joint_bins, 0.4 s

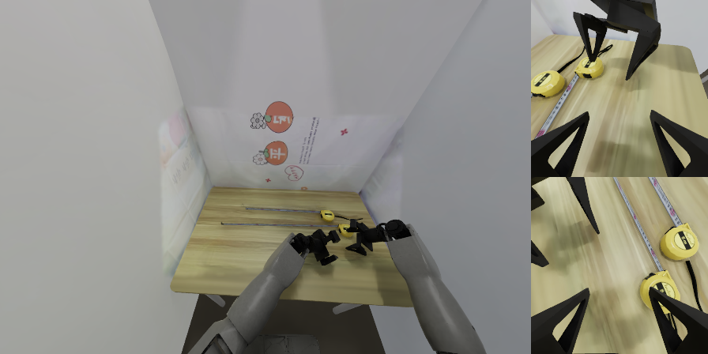R joints 3 -25 -8 92 30 -13 82, 496 -339 64, 22 53 -82, 93 -38 0, 89. L joints 8 4 -41 -85 -16 25 44, 456 -237 67, 16 -81 -56, -98 -19 -1, 89. Torso joints -228. Base. Camera 158 61 800, 72 0 -69, 0 -100 0

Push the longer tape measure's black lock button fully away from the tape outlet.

128 128 128 128 128 128 128 253 128 128 128 128 128 128 128 252 128 144 127 128
